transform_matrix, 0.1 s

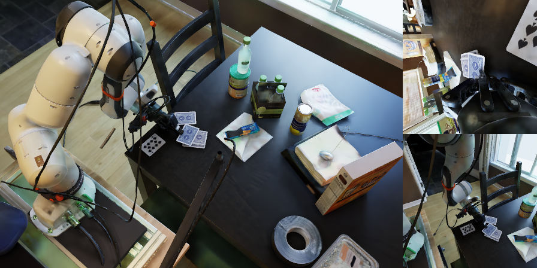R 434 -111 16, 21 -79 -57, -13 56 -82, 4. Camera -122 -636 1171, 44 33 -84, 60 -80 0
matrix: -0.969 -0.130 0.211 0.434 -0.248 0.556 -0.794 -0.111 -0.014 -0.821 -0.570 0.016; gripper: 0.004

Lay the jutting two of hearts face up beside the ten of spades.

matrix: -0.968 -0.140 0.208 0.427 -0.250 0.559 -0.790 -0.111 -0.006 -0.817 -0.576 0.046; gripper: 0.000
